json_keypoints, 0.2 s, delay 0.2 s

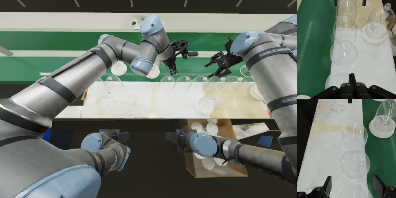R 425 -376 276, -3 53 -85, 100 5 -1, 76. L 418 -171 285, 2 -53 -85, -100 -5 1, 0. Camera 71 -1 755, 33 0 -94, 0 -100 1
{"right": {"points": [429.2, -438.9, 377.9, 377.7, -378.1, 276.2, 473.3, -373.6, 275.5]}, "left": {"points": [415.1, -107.5, 386.5, 407.5, -171.8, 284.9, 427.9, -170.8, 284.8]}}

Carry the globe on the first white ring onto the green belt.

{"right": {"points": [403.9, -466.8, 373.5, 353.8, -405.5, 271.5, 449.0, -401.9, 271.4]}, "left": {"points": [394.0, -132.6, 380.9, 386.2, -196.9, 279.3, 406.2, -196.0, 279.2]}}
